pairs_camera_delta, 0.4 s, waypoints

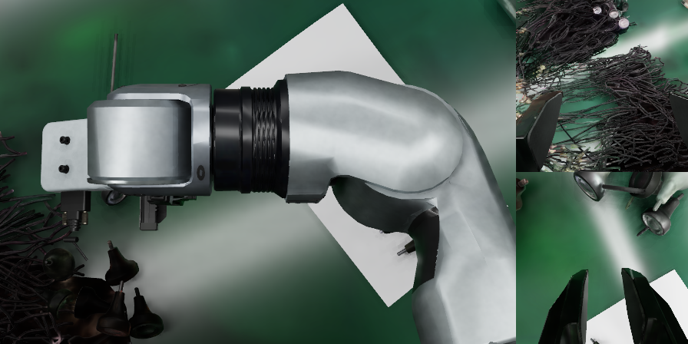R -65 1 663, -3 12 99, 4 -99 13, 23. L -346 107 510, 3 -73 68, 100 4 -1, 82. Camera 717, 2 -14 -99

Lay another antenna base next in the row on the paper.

R: position x=-54 y=+3 z=-6 rotation rx=-0.1 ry=-0.6 rz=+29.2 grip=-1 | L: position x=+0 y=+0 z=+0 rotation rx=+0.0 ry=-0.1 rz=+0.0
